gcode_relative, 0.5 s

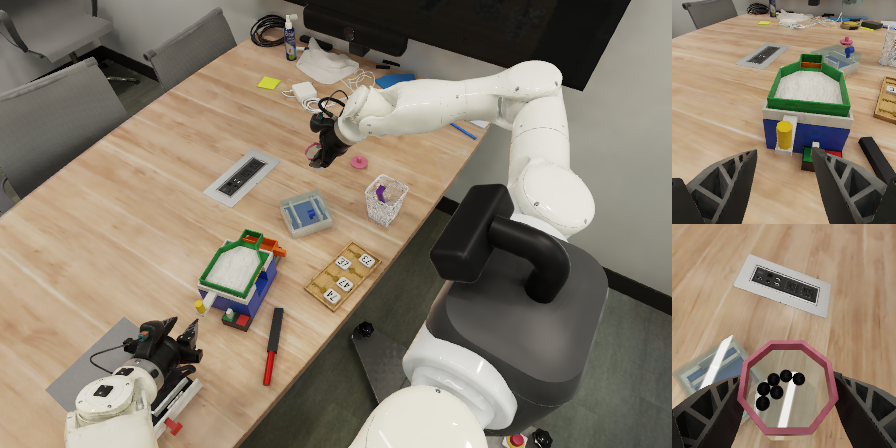R 528 -346 208, 61 0 -79, 28 -94 21, 54. L 499 178 149, 36 -79 -50, -91 -41 0, 41. Camera 31 322 956, 34 -52 -78, -83 -56 1

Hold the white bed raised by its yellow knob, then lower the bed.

T1 G91 G1 X7.7 Y58.1 Z-0.4 A-1.0 B0.0 C7.6 S13.0
T2 G91 G1 X0.0 Y0.0 Z0.0 A0.0 B0.0 C0.0 S41.9
